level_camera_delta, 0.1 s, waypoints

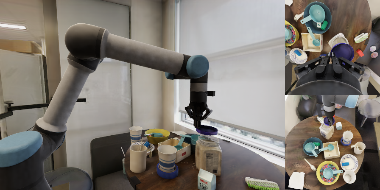R 259 193 644, -1 100 0, 66 1 -75, 4. Camera 409, 0 8 100, 100 1 0

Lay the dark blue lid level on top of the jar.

R501499501501501498496
